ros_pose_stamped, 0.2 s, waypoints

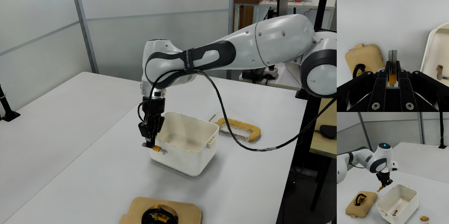R 644 138 165, -3 34 -94, 7 -94 -34, 16. Camera 138 710 787, 49 -67 -55, -83 -55 -7
pose: {position: {x: 0.6436, y: 0.1375, z: 0.1650}, orientation: {x: -0.984, y: -0.038, z: 0.010, w: 0.171}}
gripper: {position: 0.0156}

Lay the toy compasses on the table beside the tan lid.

pose: {position: {x: 0.6547, y: 0.1726, z: 0.1434}, orientation: {x: -0.986, y: -0.026, z: 0.004, w: 0.167}}
gripper: {position: 0.0000}
